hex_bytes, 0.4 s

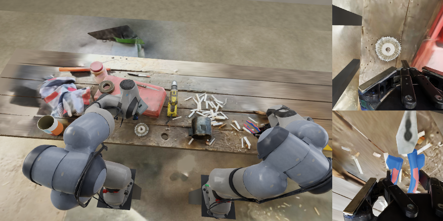R 618 1081 404, -24 94 23, -74 -2 -68, 58. L -162 1018 485, -1 100 2, -10 -2 100, 0. Camera 1200, 2 89 46, 100 -2 0

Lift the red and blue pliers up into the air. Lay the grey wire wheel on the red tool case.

800800800800800800CD47C2779A148147F47FF974
